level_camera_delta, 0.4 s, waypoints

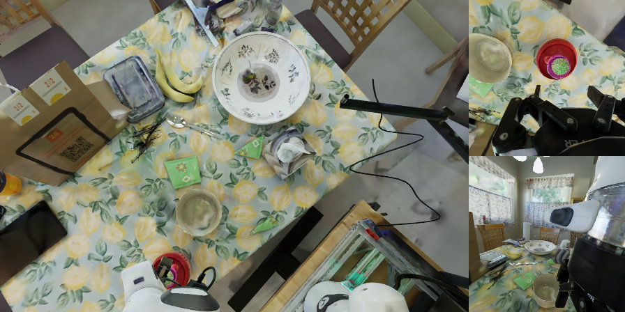R -210 882 -169, -17 98 7, -42 0 -91, 88. Camera 1060, 0 98 19, 100 0 0

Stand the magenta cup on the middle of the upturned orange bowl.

R509496497500501499499
